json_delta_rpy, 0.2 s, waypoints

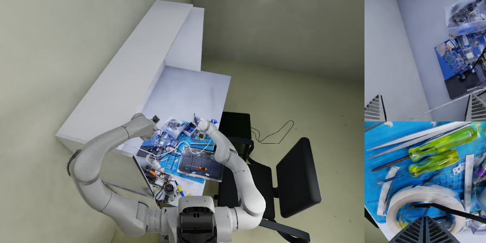R 762 -152 28, 51 -19 -84, 44 89 6, 0. L 521 285 392, 51 26 -82, -53 -66 -53, 119. Camera -142 31 1435, 57 1 -82, -2 -100 -3

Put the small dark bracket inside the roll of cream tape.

{"right": {"position": {"x": -2.0, "y": 0.0, "z": -6.0}, "rotation": {"roll": -0.2, "pitch": 0.1, "yaw": 0.4}}, "left": {"position": {"x": -0.8, "y": -0.7, "z": 0.1}, "rotation": {"roll": 0.1, "pitch": 0.0, "yaw": -0.1}}}
